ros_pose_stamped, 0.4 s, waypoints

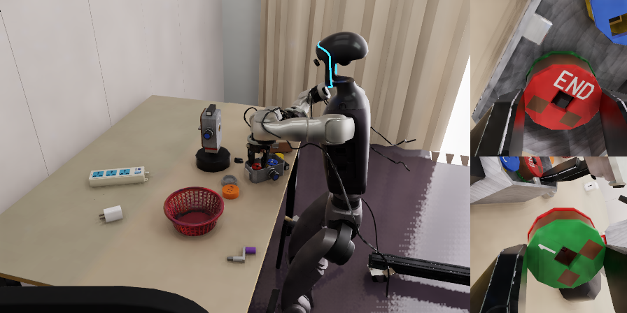R 240 -128 95, 26 93 -27, 51 11 85, 39. L 257 37 46, 1 3 -100, -98 18 0, 39. Camera -97 1120 756, 32 -80 -51, -93 -37 0
right_pose: {position: {x: 0.2403, y: -0.1277, z: 0.0947}, orientation: {x: -0.295, y: -0.741, z: -0.600, w: 0.061}}
right_gripper: {position: 0.0390}
left_pose: {position: {x: 0.2571, y: 0.0369, z: 0.0459}, orientation: {x: -0.638, y: 0.770, z: 0.008, w: 0.011}}
left_gripper: {position: 0.0387}

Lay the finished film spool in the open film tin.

right_pose: {position: {x: 0.2402, y: -0.1275, z: 0.0948}, orientation: {x: -0.294, y: -0.741, z: -0.600, w: 0.061}}
right_gripper: {position: 0.0000}
left_pose: {position: {x: 0.2576, y: 0.0371, z: 0.0528}, orientation: {x: -0.639, y: 0.769, z: 0.007, w: 0.015}}
left_gripper: {position: 0.0000}
